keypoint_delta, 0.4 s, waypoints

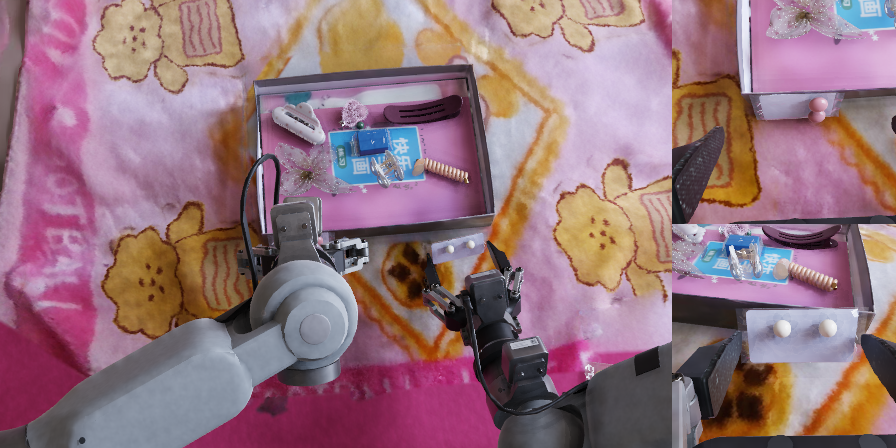R 158 999 324, -16 47 87, 98 -5 21, 79. L -41 963 320, -4 88 48, 100 0 9, 100. Camera 1055, 0 94 34, 100 0 0

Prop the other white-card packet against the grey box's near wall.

R495529515520468525510478503 L500500500504500501495500500
